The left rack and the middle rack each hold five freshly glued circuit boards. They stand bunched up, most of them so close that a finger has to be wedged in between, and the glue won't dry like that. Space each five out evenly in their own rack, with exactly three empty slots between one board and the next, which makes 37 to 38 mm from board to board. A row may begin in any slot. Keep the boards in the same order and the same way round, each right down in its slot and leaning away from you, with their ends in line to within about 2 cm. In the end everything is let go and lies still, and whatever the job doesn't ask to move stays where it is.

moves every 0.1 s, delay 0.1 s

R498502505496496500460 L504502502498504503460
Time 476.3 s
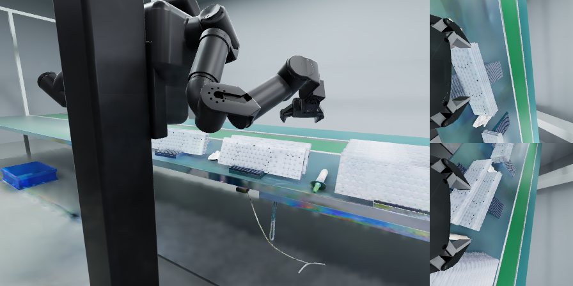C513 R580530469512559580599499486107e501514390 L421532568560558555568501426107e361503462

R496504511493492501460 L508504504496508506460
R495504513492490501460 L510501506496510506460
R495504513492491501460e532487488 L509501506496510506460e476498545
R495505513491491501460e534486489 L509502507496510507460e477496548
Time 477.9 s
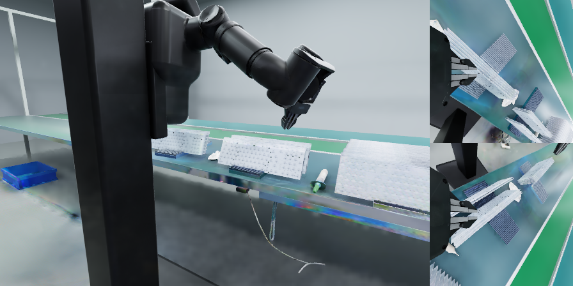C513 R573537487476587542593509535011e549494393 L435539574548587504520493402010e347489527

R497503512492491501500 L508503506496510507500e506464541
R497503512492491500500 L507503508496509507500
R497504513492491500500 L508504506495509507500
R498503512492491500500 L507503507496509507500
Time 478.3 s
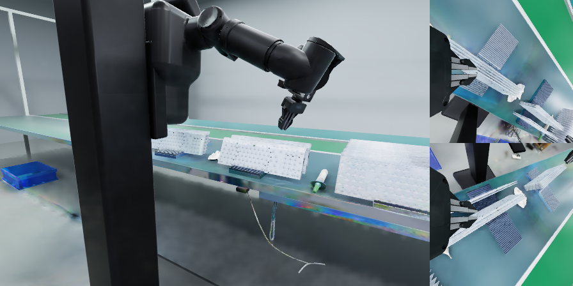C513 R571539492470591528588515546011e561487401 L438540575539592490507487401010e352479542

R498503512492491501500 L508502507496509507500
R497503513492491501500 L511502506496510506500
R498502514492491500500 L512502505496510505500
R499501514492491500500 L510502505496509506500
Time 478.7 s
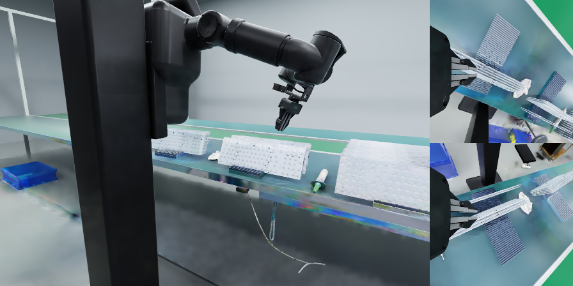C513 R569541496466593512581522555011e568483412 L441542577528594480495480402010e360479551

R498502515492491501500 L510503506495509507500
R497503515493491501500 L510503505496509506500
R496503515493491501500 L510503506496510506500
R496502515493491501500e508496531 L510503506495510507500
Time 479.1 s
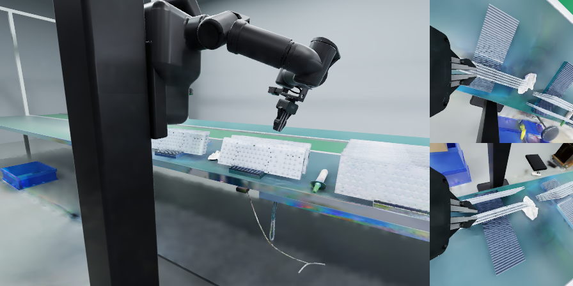C513 R568542501464593497573530562011e572484424 L444543579516594470484472405010e369480557

R496502514493491500500e508492529 L510503506496509507500
R499501513493492500500 L509503505497509506500
R498502512494492500500 L508503505497508505500
R498503511494493500500 L507502505496507505500
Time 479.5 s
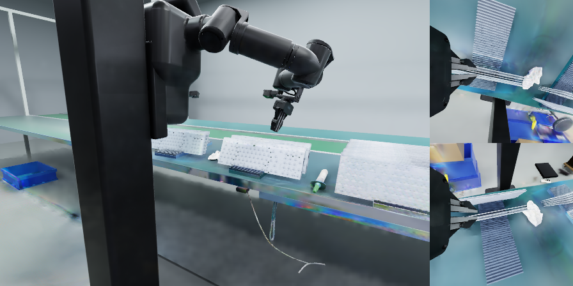C513 R567544506465592481564538567011e573483436 L448544581502593462474464410010e379479563

R498502510495494501500e503491522 L506502505497506505500e518490511
R498502509495495501500e504488520 L505503504498506504500e516489510
R501501507495495499500 L504502504498506504500
R498502507496495500500 L504502503498505504500
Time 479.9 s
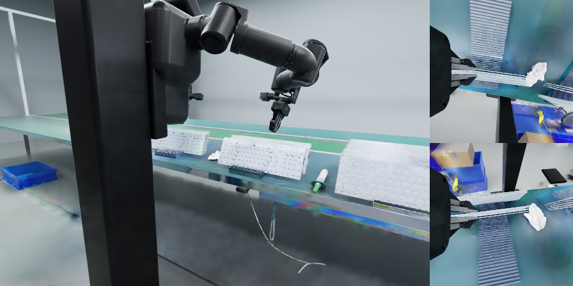C513 R566545509465590473559543568011e574481443 L450545582494591459469459414010e385478566

R498502506497496500500 L504502503498504503500
R499501506497496500500e502489514 L503502502498504502500
R499501505497496500500e502487514 L503502502499503502500e511488506
R502500505497497499500 L503502502499503502500e511485507
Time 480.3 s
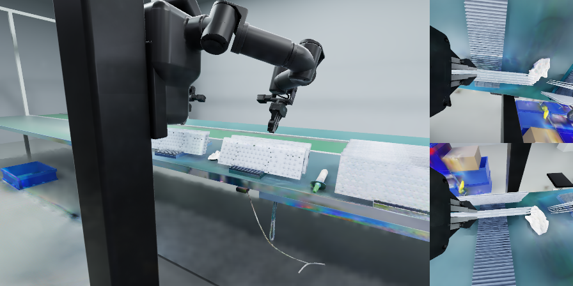C513 R565545511467588467554547570011e574480448 L451547582489589456466455417010e389477568

R500502503498497500500 L501500504500503503500
R499503502498497500500 L500502501499503503500
R499503500497498500500e502489509 L500503499499503502500
R498503501497498500500e502486510 L500503500499503502500
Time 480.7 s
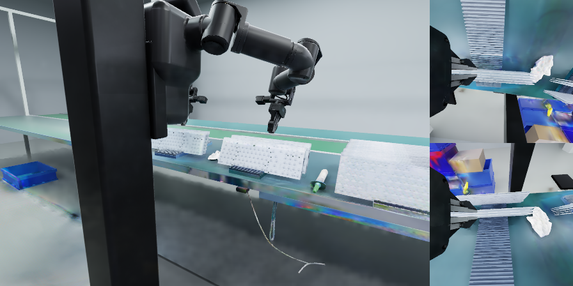C513 R564547511467587462552550570011e574478452 L451547582484588455464453419010e393473569

R501501501498497499500 L500502500499503502500e508490504
R500502501498497500500 L501502500499503502500e509487505
R499503500498497501500 L500501502499503502500
R499504501498497500500e500490510 L500502501499503502500
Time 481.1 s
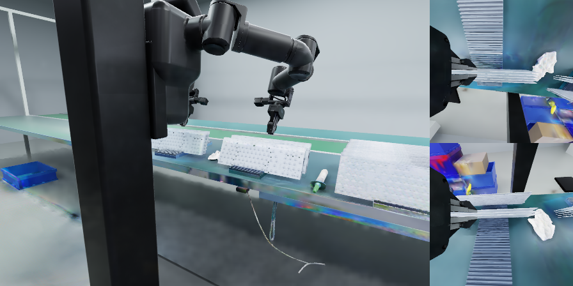C513 R564548511469585459549552570011e574475455 L452548582480587454462450422010e395471570

R499503501497497500500e500487512 L500503500499503502500
R501501501497497499500 L500503500499503502500
Le508490503
Le505489503
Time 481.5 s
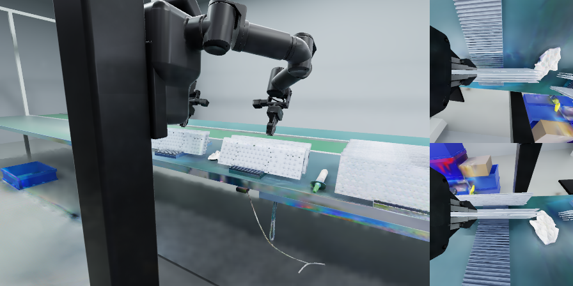C513 R563549511470584455546554570011e574472459 L451549581476585453461448424010e398470571

Re501493502 L500498503
Re501493502
hold
hold
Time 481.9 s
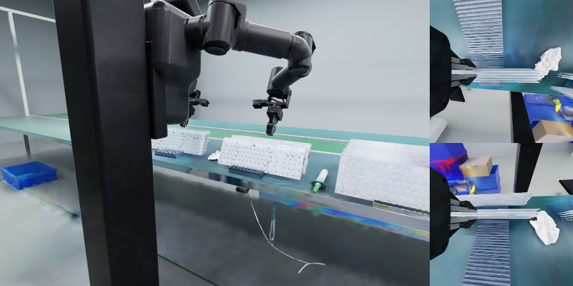C513 R564549511470584455546554570011e574471459 L451549582476585454461448424010e398469571

hold
hold
hold
hold
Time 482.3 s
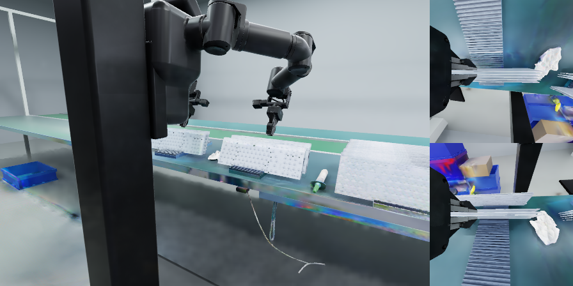C513 R564549511470584455546554570011e574471459 L451549582476585454461448424010e398469571

hold
hold
R499504498 L499504498
R498508496 L498507497
R496510495 L497508496
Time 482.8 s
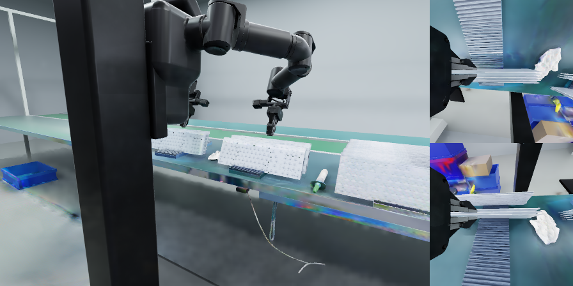C513 R563550511470584455546554570011e574471459 L451550582476586454461448424010e398469571

R497509494e501494501 L497508496
R497508495e501492502 L498507496e502497501
R500505497 L498506496e503495501
R498504498 L498503499
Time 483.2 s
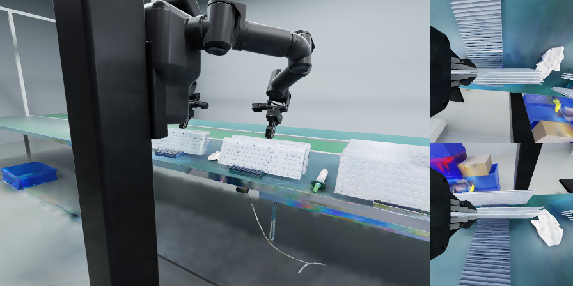C513 R562553510470584455547554570011e574470460 L451553580476585454461448424010e399469571

R498503498 L499502500
R498503498 L499502499
R499502498e501492503 L499502499
Re501490504 L499502499
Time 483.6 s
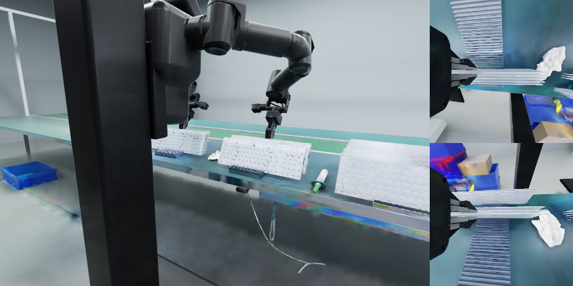C513 R561555509469584455546555570011e574470460 L451554580476586454461448424010e399468571

R503499501 L500501500
Le504495501
R501501502 L501502501e505495501
R502502502 L501501504
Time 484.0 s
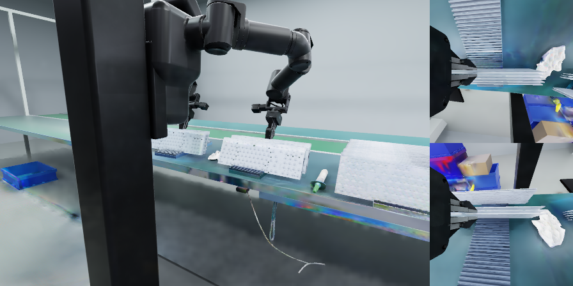C513 R562555509470584455546554570011e574468461 L451554580476585454461448424010e400468572

R501502502 L500501503
R501502501e500494505 L499502501
R500503499e500493504 L499503500
R501503499 L499504499
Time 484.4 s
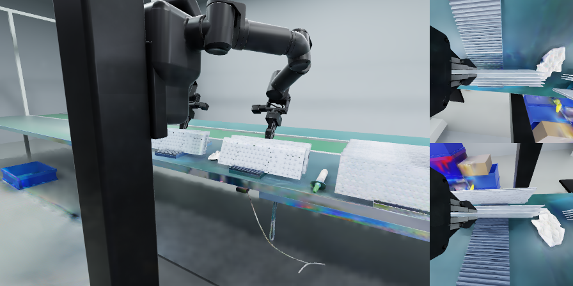C513 R562555510470584455546555570011e574467462 L451554581476585454461448424010e400467572

R500502499502500498500 L498504498502500499500
R499501498504500497500 L498503497504500498500
R499500497505500497500 L497501496505500498500
R499499497505500497500 L498500496505500497500
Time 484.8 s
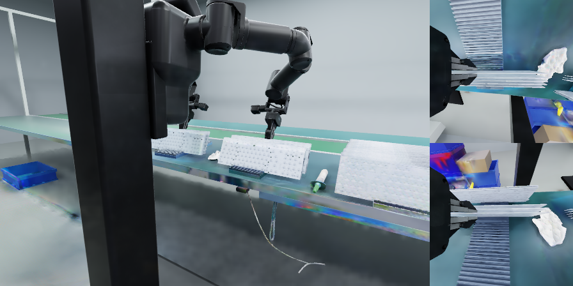C513 R562556509473587458548550572011e574466460 L450556580478588458460452422010e398467571

R499499498503500498500 L499499498503500498500
R499499498503500498500 L499499497503500498500
R500500498504500497500 L499500497505500498500
R499500496505500497500 L498500496505500497500
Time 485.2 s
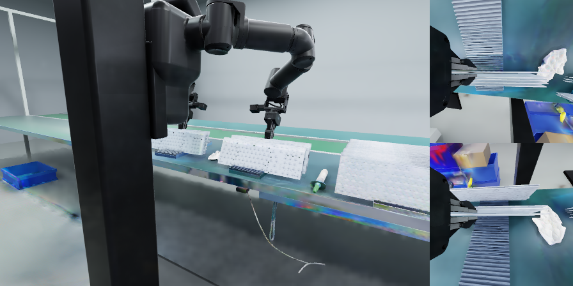C513 R561556508476590463550544575011e576466457 L450556579481591463459459419010e395467571

R499500497504500498500 L499499497503500498500
R499499498 L499499498
hold
hold
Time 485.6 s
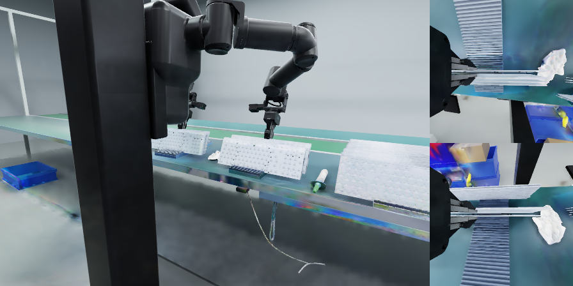C513 R561556507478591466550541576011e576465454 L450556578482592466458462418010e393467571

hold
R501499500500500500490 L500499500500500500489
R501499500500500500490 L500499501500500500489
R502494502500500500495 L501494502
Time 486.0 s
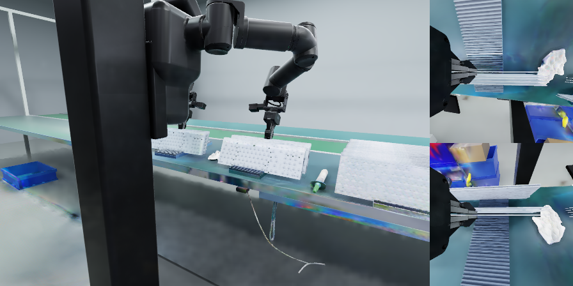C513 R561556508478592466550540577003e576465454 L450556579482592466458462418003e393466571

R503488504 L501488504
R503489504 L502487505
R503493505 L503493505
R503496505 L503495505
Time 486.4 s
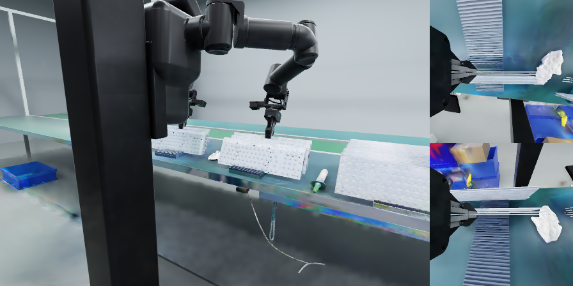C513 R562553509478591466550541576003e576463454 L450552580482592466458461418003e393465571

R504497506 L505497509
R503498506 L506498511
R503499506 L506499511
R502499505 L505499510
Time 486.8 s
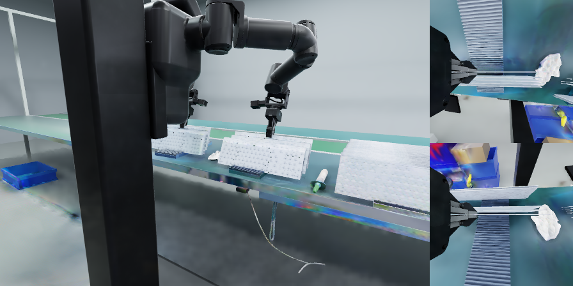C513 R563552510477591466550541576003e576463455 L452552583482592466458461418003e395465571

R502500504 L505500509
R501500504 L505500508
R501500504 L504500507
R501500503 L503500506
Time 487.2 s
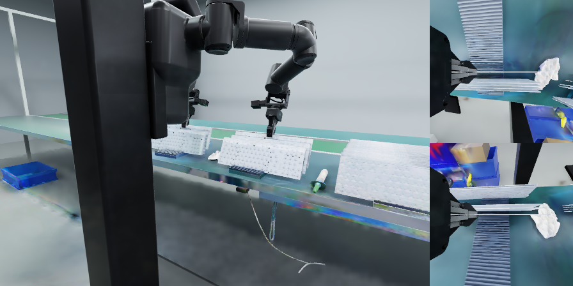C513 R564552512478592466550540576003e576463456 L454552586482592466458462418003e397465572

R501500503 L503500505
R501500503 L503500504
R501499503 L503500504
R501499502 L502500504
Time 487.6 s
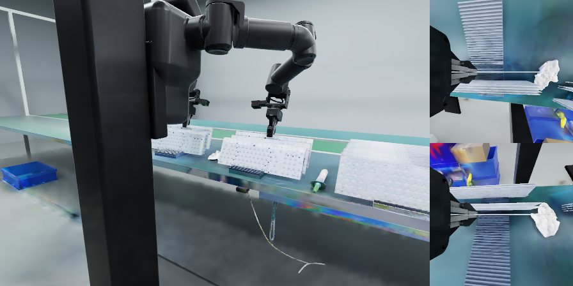C513 R565552512478591466550540576003e576463457 L455552588482592466458462418003e399465572

R500500503 L502500504
R500500503 L502500503
R500500503 L503500503
R500500502 L503500503
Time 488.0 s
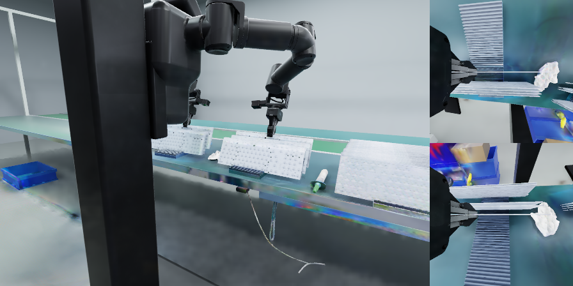C513 R565552513478592466550540576003e576463457 L455552590482592466458462418003e400465572

R500500502 L503499504
L502499503
R501501502 L502501503
R501502503499500500498 L502502502
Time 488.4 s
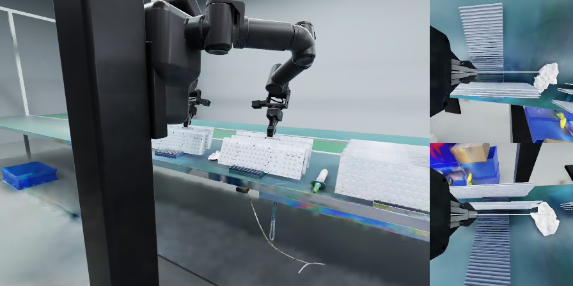C513 R565553513478592466550540576003e576464458 L456552591482592466458462418003e401465572

R501502503 L501502501
R500502502 L501502501
R500503500 L501502501
R499502500
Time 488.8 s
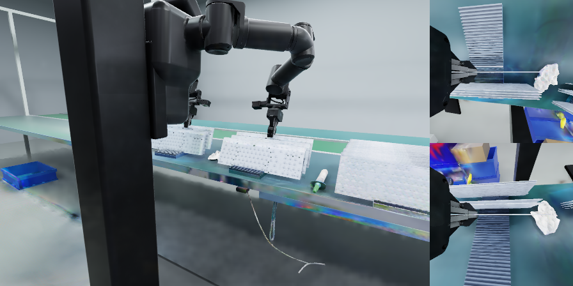C513 R565553514477591466551541576003e575464459 L456553591482592466458461418003e401466572

hold
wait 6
R500501501 L500501500
R500502501 L500502500
R500503500 L500503500
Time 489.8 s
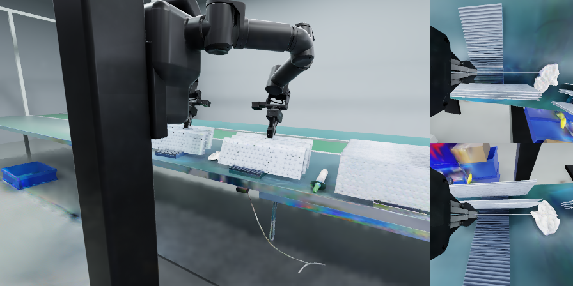C513 R565554514478591466551541576003e575464459 L456553591482592466458462418003e402466572

R500503500 L500504500
R500503500 L500504500
R500503499 L499503499
R499503499 L499503499
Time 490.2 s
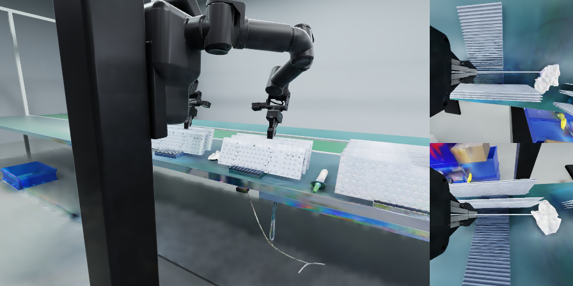C513 R565555514478591466551541576003e575465459 L456554591482592466458462418003e402467572

R499503499 L499503499
R499504499 L499504499
R499503499 L499503499
R500502499 L499502499
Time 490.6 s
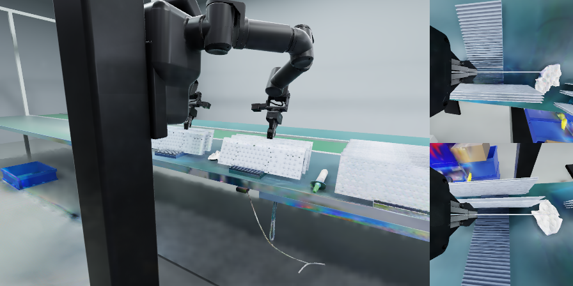C513 R565556514478591466550541576003e575466459 L456556591482592466458462418003e402467572

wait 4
R500501500500500501514 L500500500500500500514
R500500500500500501508 L500500500500500500507
R501494502500500500505 L501494502499500500505
R503487505 L502488504
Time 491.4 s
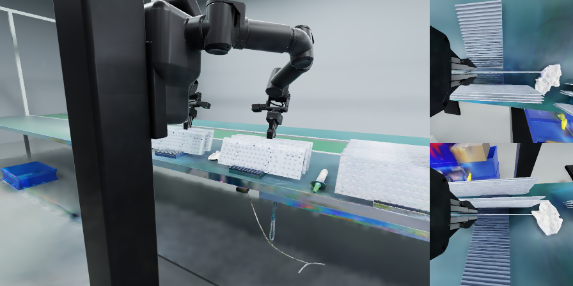C513 R565556514477591465550541576011e575465459 L456555591482592465458461418010e402467572

R503486506 L503486506
R501488502499500501500 L501488502500500501500
R498488498 L499489498498500501500
R497492495498500501500 L496493493498501501500
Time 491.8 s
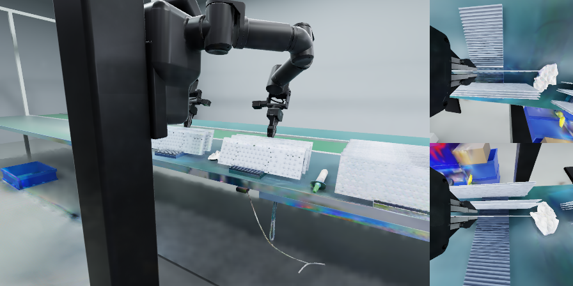C513 R565551514477591464550543575010e575464460 L456551591482591464458459419010e402466572

R495495493497500502500 L494496491498501501500
R495498492497500502500 L493498490497500502500
R496498493 L494498492497500502500
R496498493498500502500 L495498493
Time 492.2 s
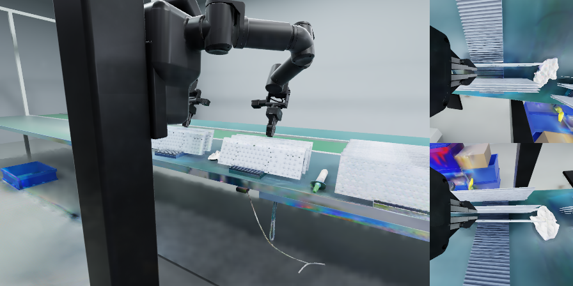C513 R563551511475589461549546574010e575463459 L454550587480590461459456420010e400465572

R497497495 L496498494
R498498496 L497498495499500501500
R497498496499500501500 L497498495498500501500
R497498496 L497498495
